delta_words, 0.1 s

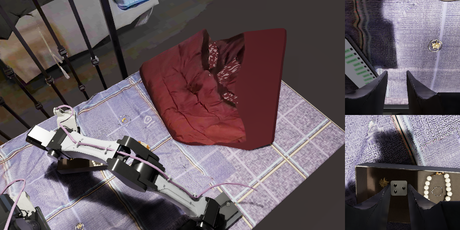R -364 883 386, -15 80 58, 98 7 17, 25. L -378 844 76, -16 97 20, 80 0 60, 27. Camera 958, 0 86 52, 100 0 0

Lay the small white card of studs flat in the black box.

R right 2 down 17 away 4 tipaway 1 cw 2 tipright 1 close 11 L open 1
